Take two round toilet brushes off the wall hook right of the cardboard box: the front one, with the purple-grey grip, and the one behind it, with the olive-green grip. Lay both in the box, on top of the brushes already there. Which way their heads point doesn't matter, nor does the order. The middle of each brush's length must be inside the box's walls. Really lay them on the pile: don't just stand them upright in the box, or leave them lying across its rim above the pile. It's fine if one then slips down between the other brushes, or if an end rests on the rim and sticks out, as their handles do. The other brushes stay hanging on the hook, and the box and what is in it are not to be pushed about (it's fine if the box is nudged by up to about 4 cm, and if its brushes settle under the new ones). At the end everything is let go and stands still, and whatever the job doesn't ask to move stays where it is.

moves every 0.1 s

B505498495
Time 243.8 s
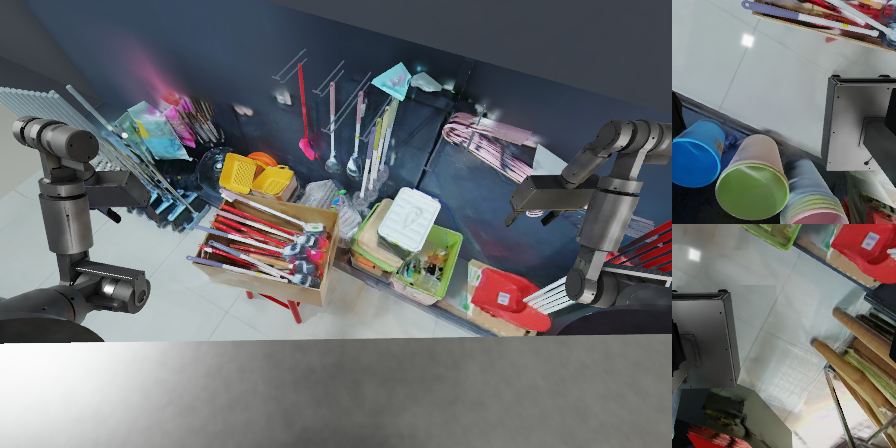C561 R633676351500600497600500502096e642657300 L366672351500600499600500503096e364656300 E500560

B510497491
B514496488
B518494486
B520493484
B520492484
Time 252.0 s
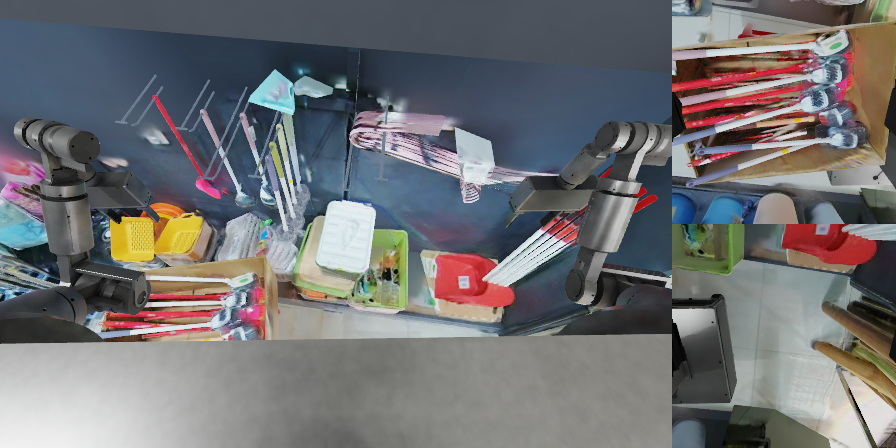C561 R628681349501600497600500502096e637661297 L361676348500600500600500503096e359661296 E500560

R500503500e501505503 L500503500e499505503
R500503500e501506503 L500503500e499506503
R500503499e501507504 L500503500e499506504
R500504500e500505501 L500504500e500505501
R500503500e500503501 L500503500e500503500
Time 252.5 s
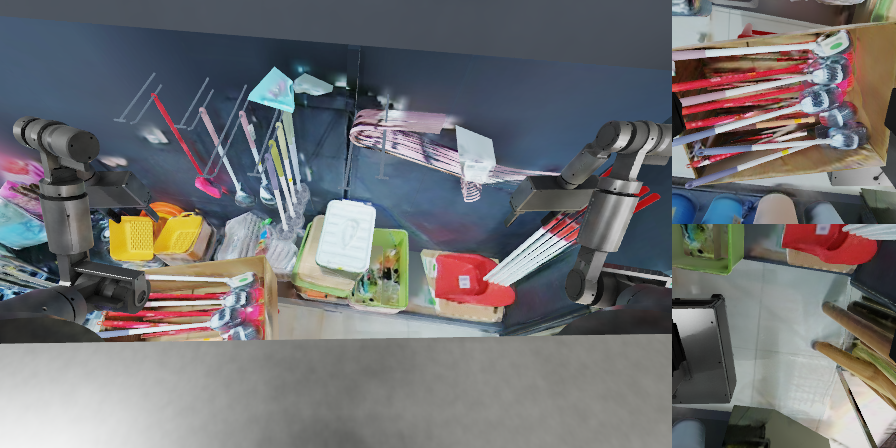C561 R628680349500600497600500502096e637661297 L361676348500600500600500503096e359660296 E500560

R500503500e500504502 L500503500e500504501
R500503500e500504502 L500503500e500504502
R500502500e500505503 L500503500e499505503
Re501504504 Le499504503
Re501504504 Le499504504
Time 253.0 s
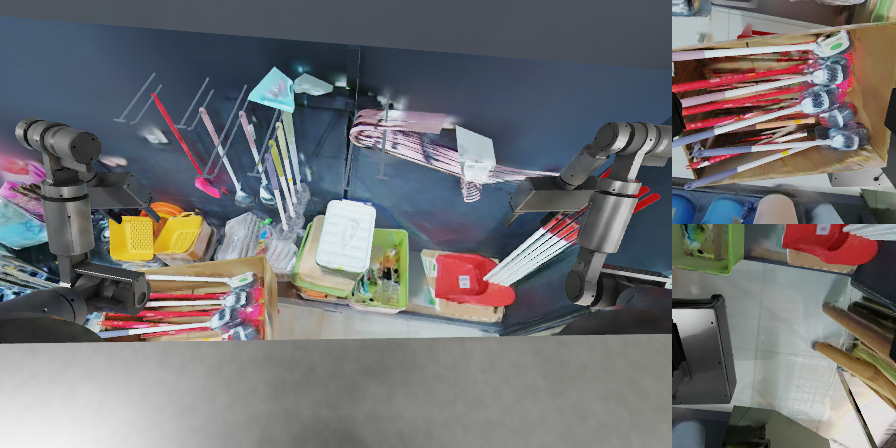C561 R628681349500600497600500502096e637661297 L361677349500600500600500503096e360661295 E500560

Re501504504 Le499504504
Re501504504 Le500504504
Re501504504 Le500504504
Re501504504 Le499504504
Re501504504 Le499504504
Re501504504 Le499504504
Re500504504 Le499504504
L503500500502500500500
L505500501504500500500
L513504507508499502500
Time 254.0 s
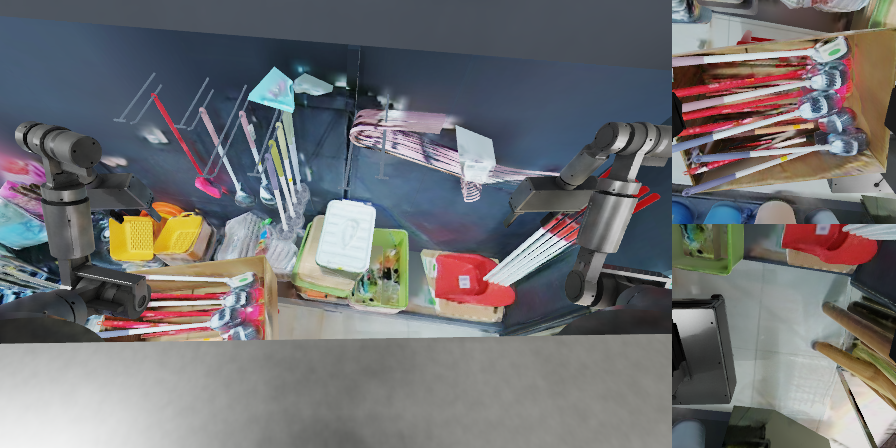C561 R628681349501600497600500502096e637661296 L362677349500600503600500503096e360661294 E500560

L520507513512499503500
L530513521514498506500
L537519530516495509500
L539519524519496509500
L539516516521497509500
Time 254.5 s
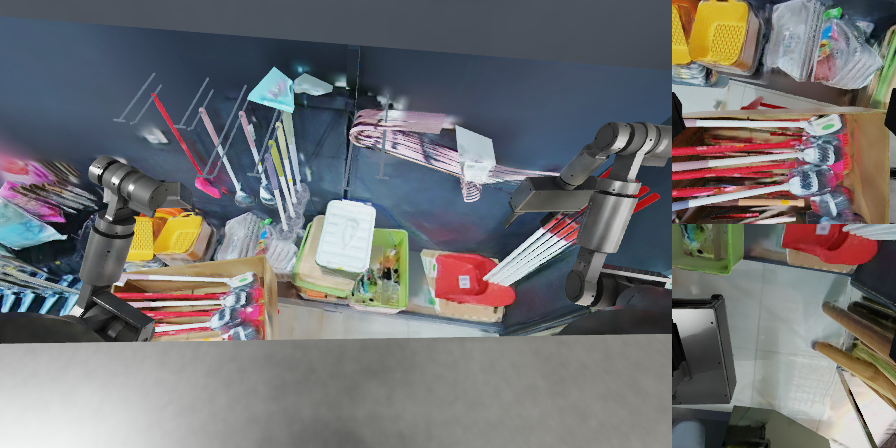C561 R628681349500600497600500502096e637661296 L378683362486594532599511512096e366667282 E500560

L536512506521499506500
L532507498521500504500
L527503490522501503500e495508443
L525499486523503502500e487505440
L521496481522505500500
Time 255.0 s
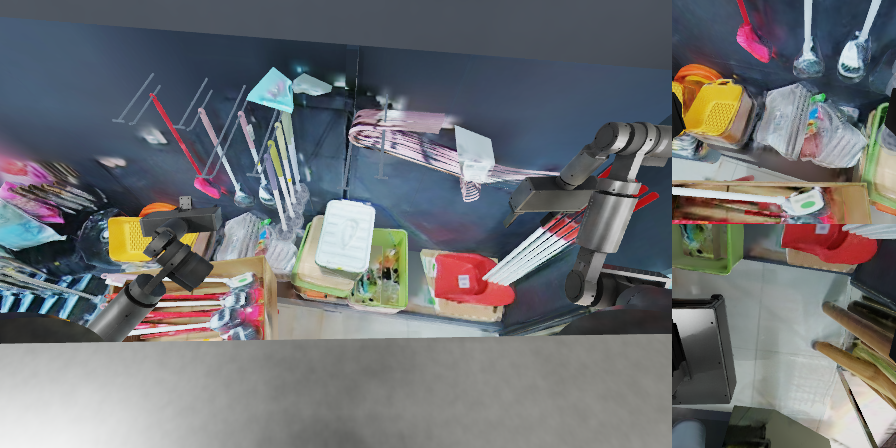C561 R632678349500600497600500501096e639658297 L399681364481566573598511516096e365667255 E500560

L518493478521507499500
L514490476521507499500
L512488475521508499500
L510485475520510498500
L508483475520511497500
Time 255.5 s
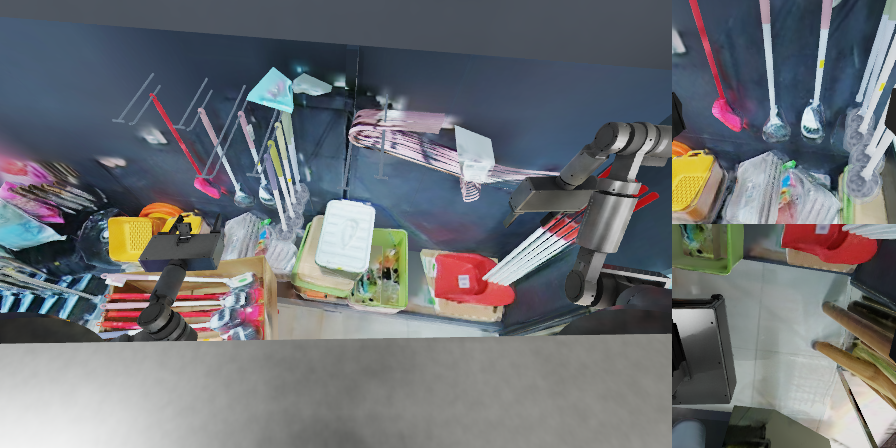C561 R632678349500600497600500501096e639658297 L406673353494534594600503505096e346662235 E500560

L507482479519510498500e460482485
L507483482518510498500e466484495
L507488487516507498500
L508492492514505500500
L507495496509503500500
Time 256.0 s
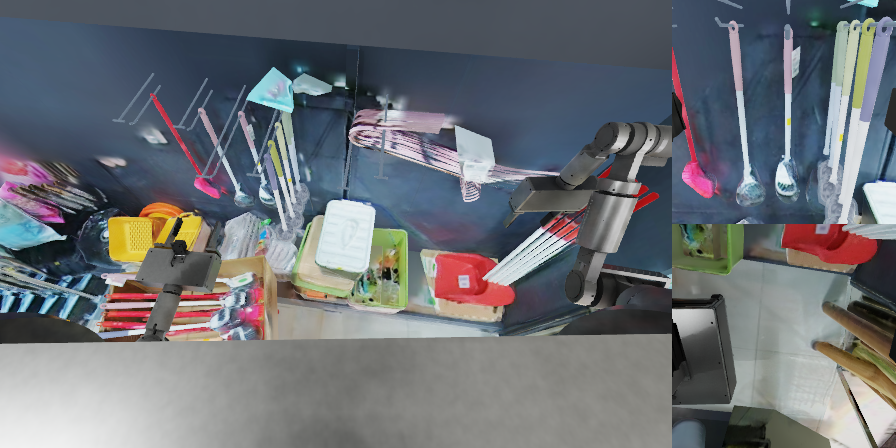C561 R632678349500600497600500501096e639658297 L411664345510500599599500490096e331655234 E500560

L505499499505501500500
L502500500
L501500500
hold
hold
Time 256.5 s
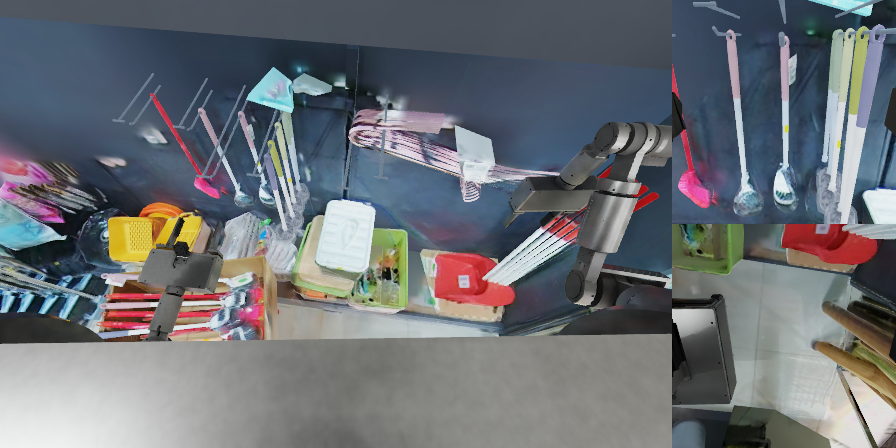C561 R632678349500600497600500501096e639658297 L412664345511497599599500489096e331656235 E500560

L502505502499500500460
L505509505498500500460
L512518511496499500479
L518527516494499501490
L524536523493499501500
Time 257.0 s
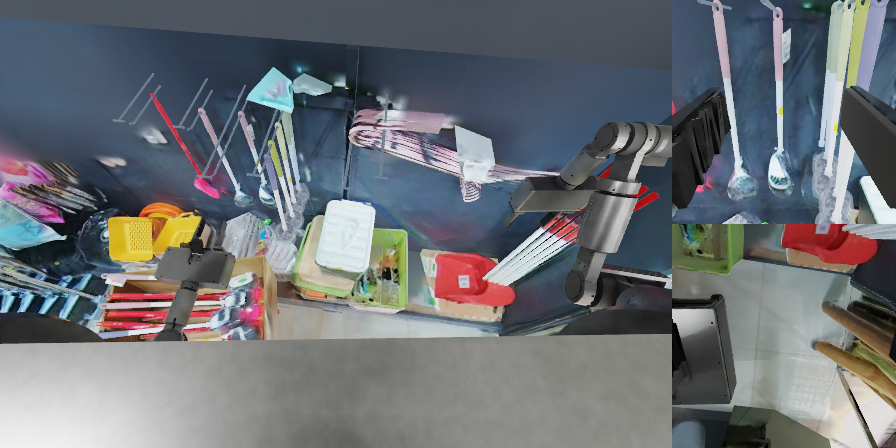C561 R632678349500600497600500501096e639658297 L418674350510505599600500490052e340660238 E500560

L528543529491498501500
L531546531490498501500
L532547531490498501500
L532547529489498502500
L532548528489499502500e541508531
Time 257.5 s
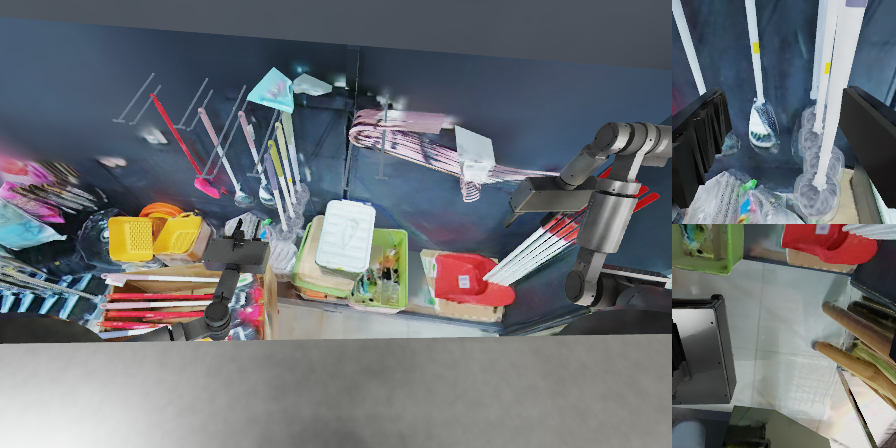C561 R632678349500600497600500501096e639658297 L433698365506523597600502493052e360667248 E500560

L532548526489499501500e539505533
L532546525488499501500
L526535525491500501500
L520524526494500501500
L512512520497500500500
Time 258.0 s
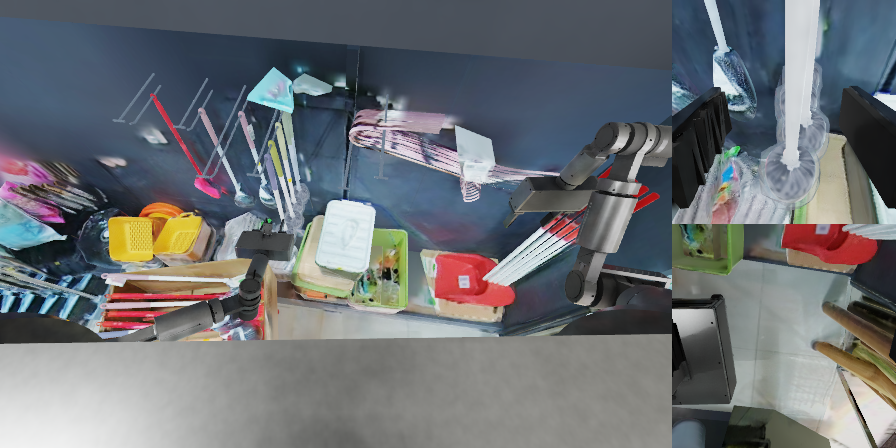C561 R632678349500600497600500501096e639658297 L447720379504541591600503494052e379668264 E500560

L506502515
L501501508
L500500502
hold
hold
L501501506
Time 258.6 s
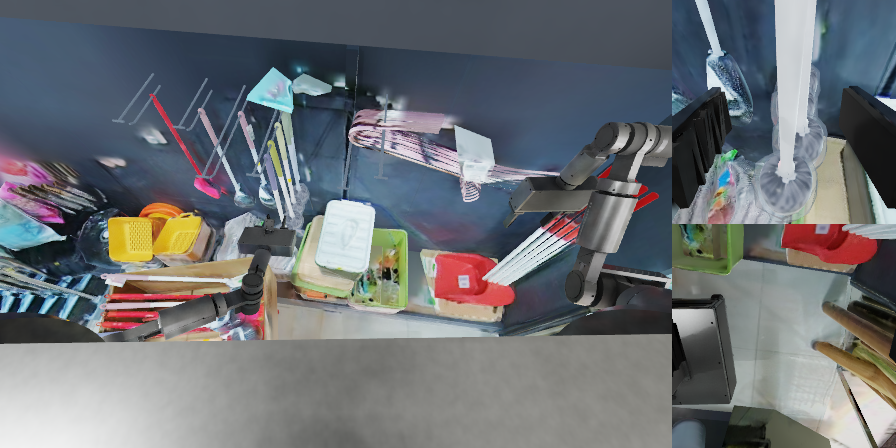C561 R631678349500600497600500501096e639658297 L448721383505541591600502494052e382667267 E500560

L502501511
L503500518
L503500522499500501500
L503499519
L503499515
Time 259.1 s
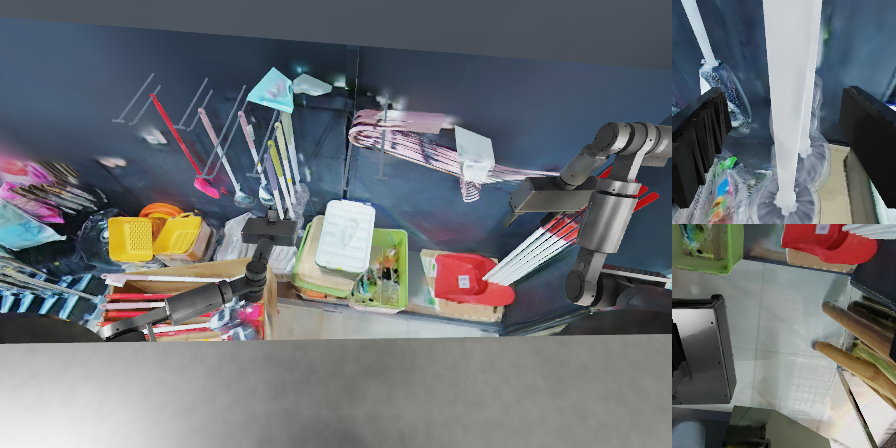C561 R632678349500600497600500501096e639658297 L449721391504542590600503494052e385666273 E500560

L501500508500500500460
L500499502500500500460
L500500500500500500474
L500501500500500500485
L500500500500500500492
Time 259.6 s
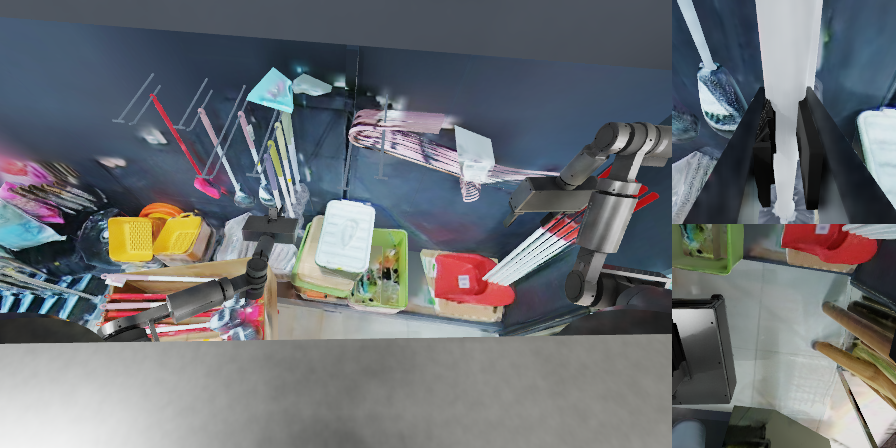C561 R632678349500600497600500501096e639658297 L449721393504542590600503494009e385665274 E500560

L500500500500500500492
L500501500500500500492
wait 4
L500498497
L499495493501500500492
L498496485
L498499480
L505500477499500496492
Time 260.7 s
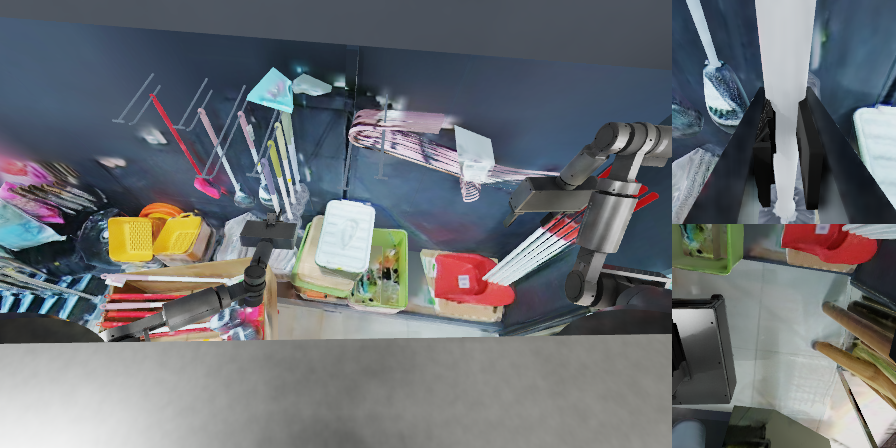C561 R632678349500600497600500501096e639658297 L450719386505542591600502494009e383667269 E500560

L511500475499500493492
L507499477499500496492
L501498480
L499498482
L498498482
